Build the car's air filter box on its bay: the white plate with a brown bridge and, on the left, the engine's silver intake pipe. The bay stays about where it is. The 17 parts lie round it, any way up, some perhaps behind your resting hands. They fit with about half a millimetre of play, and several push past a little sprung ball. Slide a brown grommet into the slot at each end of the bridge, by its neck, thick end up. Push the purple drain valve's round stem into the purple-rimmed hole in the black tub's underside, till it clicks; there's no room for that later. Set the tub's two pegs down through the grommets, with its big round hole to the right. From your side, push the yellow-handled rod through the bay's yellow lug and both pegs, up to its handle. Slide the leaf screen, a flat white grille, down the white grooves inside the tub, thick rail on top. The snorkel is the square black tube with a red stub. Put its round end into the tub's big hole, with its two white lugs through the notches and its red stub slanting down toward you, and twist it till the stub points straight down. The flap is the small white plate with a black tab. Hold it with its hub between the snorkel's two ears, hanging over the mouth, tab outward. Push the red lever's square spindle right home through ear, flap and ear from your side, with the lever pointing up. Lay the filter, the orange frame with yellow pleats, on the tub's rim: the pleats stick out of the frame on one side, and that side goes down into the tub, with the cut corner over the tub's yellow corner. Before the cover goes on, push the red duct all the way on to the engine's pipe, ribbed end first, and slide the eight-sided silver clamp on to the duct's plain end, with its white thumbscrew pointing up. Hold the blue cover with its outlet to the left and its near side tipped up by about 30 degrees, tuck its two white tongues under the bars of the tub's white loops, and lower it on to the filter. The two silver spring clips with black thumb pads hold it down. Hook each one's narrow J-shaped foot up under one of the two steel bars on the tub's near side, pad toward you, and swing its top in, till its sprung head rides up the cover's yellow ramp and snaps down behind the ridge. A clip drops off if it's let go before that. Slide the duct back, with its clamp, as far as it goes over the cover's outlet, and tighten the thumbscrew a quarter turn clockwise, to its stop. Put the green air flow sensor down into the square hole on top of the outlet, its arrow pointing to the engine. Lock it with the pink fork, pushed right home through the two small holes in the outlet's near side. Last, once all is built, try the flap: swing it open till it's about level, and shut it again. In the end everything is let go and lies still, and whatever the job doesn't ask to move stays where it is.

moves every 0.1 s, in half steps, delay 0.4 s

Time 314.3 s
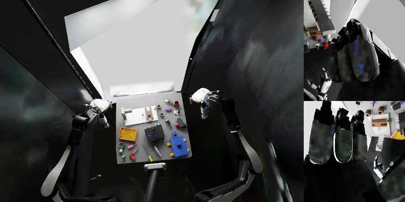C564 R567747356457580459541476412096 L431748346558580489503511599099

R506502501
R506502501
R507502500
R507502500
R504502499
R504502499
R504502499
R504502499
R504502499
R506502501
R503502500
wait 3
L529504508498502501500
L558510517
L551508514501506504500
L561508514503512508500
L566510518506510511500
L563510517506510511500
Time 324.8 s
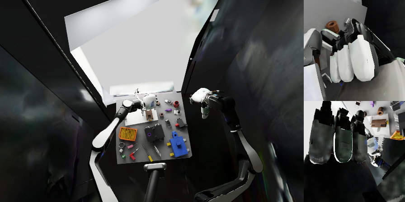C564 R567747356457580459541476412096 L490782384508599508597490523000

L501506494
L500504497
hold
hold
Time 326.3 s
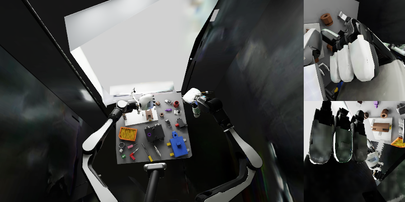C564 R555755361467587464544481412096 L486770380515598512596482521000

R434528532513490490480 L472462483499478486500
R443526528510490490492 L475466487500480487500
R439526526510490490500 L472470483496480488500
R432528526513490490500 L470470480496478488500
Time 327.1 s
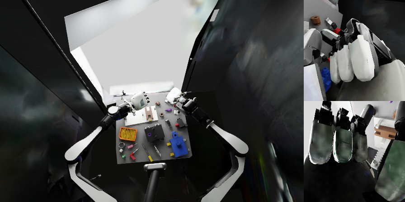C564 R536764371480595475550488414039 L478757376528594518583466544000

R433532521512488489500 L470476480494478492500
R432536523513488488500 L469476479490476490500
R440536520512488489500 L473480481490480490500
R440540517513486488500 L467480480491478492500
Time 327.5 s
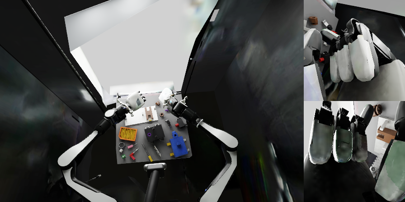C564 R524770377488598483554492417039 L472752372532593519573463558000

R440546520518486487500 L463480475487476490500
R455538514513488488500 L472484479491482492500
R462540509513486488500 L467486480490480493500
R464546509514488489500 L459486476484476492500
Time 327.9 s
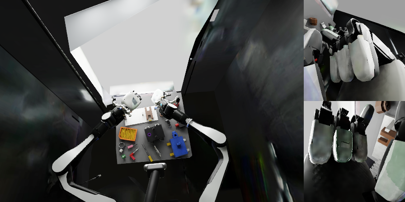C564 R515776381496599490559494419039 L468749369535592518562463569000

R480530510512492489500 L455484471480474490500
R491512502504496495500 L454486469476472485500
R493496500 L454488469476474485500
R497494502 L453492471478476487500
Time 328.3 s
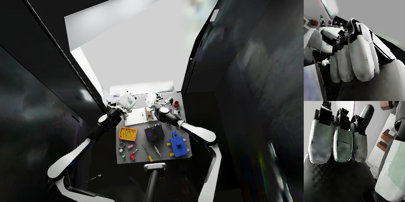C564 R507784385504600502565499424039 L460745364537592516548466581000

R501496502 L451494475475476487500
L448498477474476485500
L452500479472480483500
L450502477474480485500
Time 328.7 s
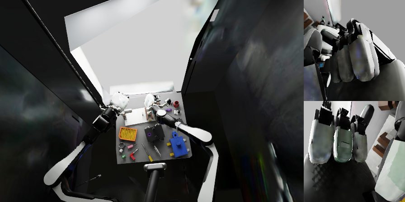C564 R505787384506600503566498425039 L452743359544590508530477593000

L452504476472480483500
L453506475472484483500
L456510478479488488500
L461512482486488495500
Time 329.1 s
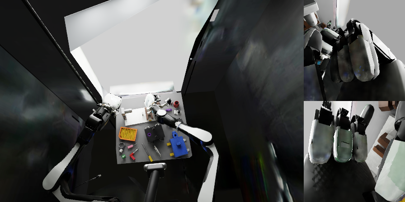C564 R506787384506600503566498425039 L444744354552586498516493598000

L471514485492492499500
L478512487494494499500
L482508489494496499500
L483508490494496499500
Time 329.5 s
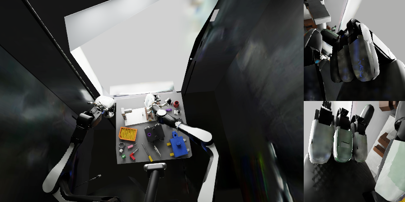C564 R506787384506600503566498425039 L437745350558581491509505599000

L486508491494496499500
L484506492
L488506494497496500500
L495502496
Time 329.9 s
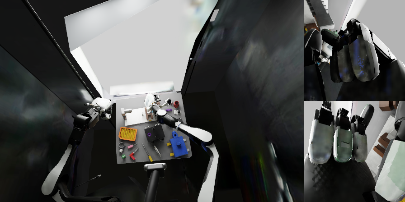C564 R506786384506600503566498425039 L433747347559580489505510599000

L500498500499500498500
hold
hold
hold
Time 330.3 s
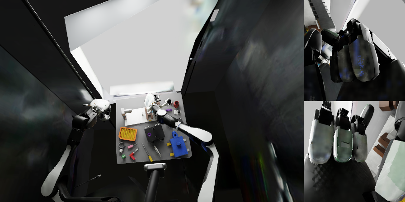C564 R506786384506600503566498425039 L431748346560580489504511599000

hold
hold
R501512502
R502524503
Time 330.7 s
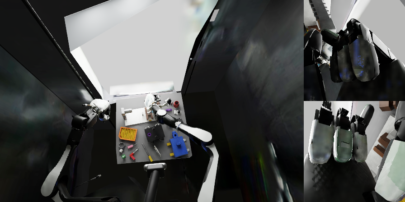C564 R506786384506600503566498425039 L431748346560579489503512599000

R505528504498500497500
R503524500
R496518498
R496518498
R499520498
R502520499
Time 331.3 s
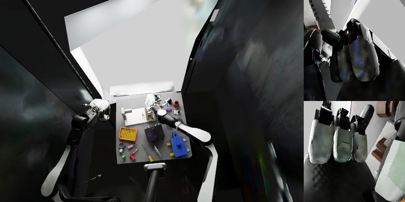C564 R507790386507600503565497424039 L431748346560579489503512599000

R499514498
R499506498
R497500500
R497500500501500502463
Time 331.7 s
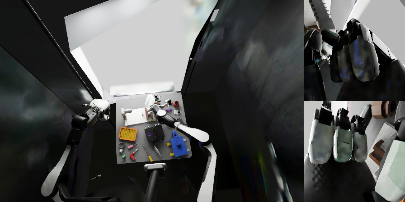C564 R507792386507600503565498424039 L431748346560579489503512599000

R497502500501500502463
R500500500502498499479
R499502498499498498484
R499502498499500498484
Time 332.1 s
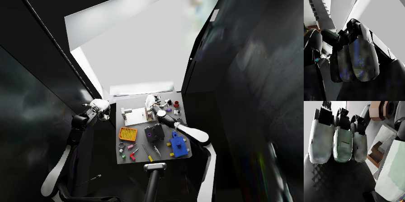C564 R507793386507600503565498424032 L431748346560579489503512599000

R499502498498500501484
hold
hold
hold
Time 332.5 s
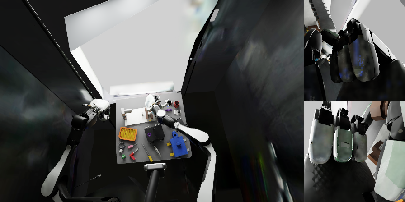C564 R506793386507600503566498425020 L431748346560579489503512599000

hold
R502480499503500498490 L528488504490494497500
R504456499509500496490 L554476509481488494500
R504458502508500497490 L551478511486496498500
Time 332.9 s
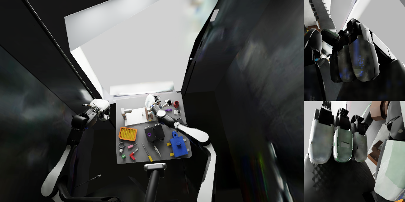C564 R506793386507600503566498425020 L431748346560579489503512599000

R515468486514500489490 L561474511486496498500
R527476467520500483486 L566472508478488497500
R523486470514498485486 L548480507483494500500
R525478463515496486486 L554476509483496498540
R536462458522496486490 L562472509479490496540
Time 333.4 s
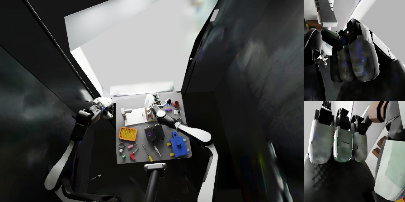C564 R507786385510599509566500425018 L440744347565575484496524597000

R533464465519498488490 L550478507483492498535
R535468461516498488490 L556476508483494498523
R539464455518498487490 L560474507479490496514
R536466455517496490490 L553476507480492497509
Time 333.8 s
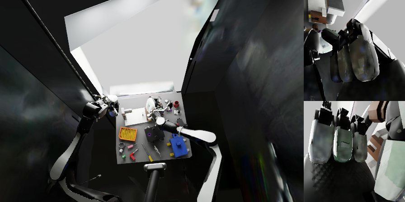C564 R511782379519596520568502426018 L447740348567571480490536593012

R538464454517496490490 L558476507480494497507
R541460449517496490490 L562476506479490496506
R538464454516496491490 L555478506482490496505
R535462453517496490490 L554486502480492497500
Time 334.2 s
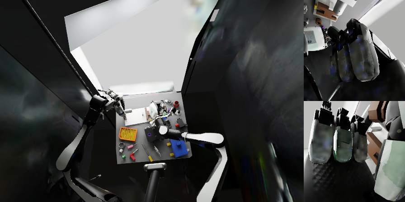C564 R517775370526591533570506429018 L458735349571566475484549585036

R533456450520494490490 L556494501476490498500
R529460453518494491490 L550498500477490500500
R524456452521494492490 L553496500477490500500
R520448450524492492490 L557494499476488498500
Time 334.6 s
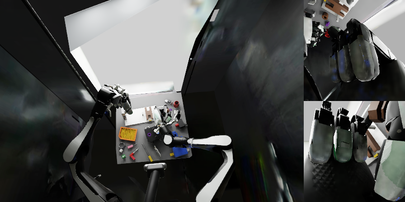C564 R524768361531584544572509432018 L468732349575560472480561577037

R511458462519492496490 L547496499483492498500
R493460465522490496490 L551502494480490497500
R478454464528488497490 L557508492474486495500
R458450474532488499490 L536506495480490497500
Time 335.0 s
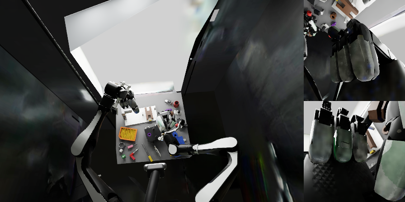C564 R528760353533576555576513436018 L476731349578554470475572565037

R445452487531488501490 L519500498
R438458497528490504490 L506498501
R435462504526490508490
R439468506522492509490
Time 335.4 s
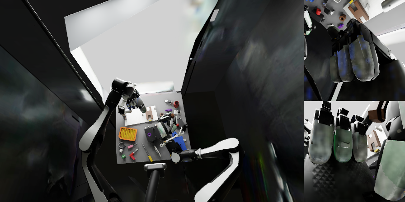C564 R526751346531564570580521445018 L485731348582547469473581552037

R435470507523492508490
R432476506523492508490
R444484505519492506490
R450488500518494507490
